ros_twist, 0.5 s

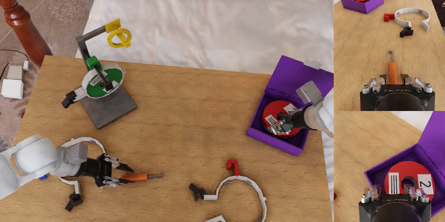R 655 -303 153, 30 27 -91, 68 -73 0, 55. L 425 113 123, 16 -69 -71, -97 -22 0, 34. Camera 154 -41 1076, 47 8 -88, 16 -99 0

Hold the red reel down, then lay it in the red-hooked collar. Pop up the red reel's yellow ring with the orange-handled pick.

right_twist: {linear: {x: 0.006, y: 0.008, z: -0.023}, angular: {x: 0.00, y: 0.00, z: 0.00}}
right_gripper: {position: 0.052}
left_twist: {linear: {x: 0.004, y: -0.014, z: -0.014}, angular: {x: 0.00, y: 0.00, z: 0.00}}
left_gripper: {position: 0.031}
